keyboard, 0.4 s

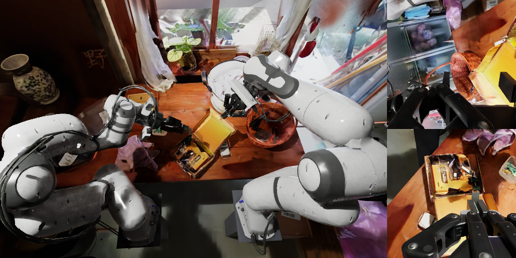R 142 804 536, -56 79 -24, -57 -16 81, 8. L -43 828 471, 90 41 -16, -36 90 25, 70. Camera 1105, 0 87 50, 100 0 0

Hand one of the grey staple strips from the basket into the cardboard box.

R> a42 r8 w1 k7 e9 j11 x8 L> a8 r16 w16 k5 q4 l13
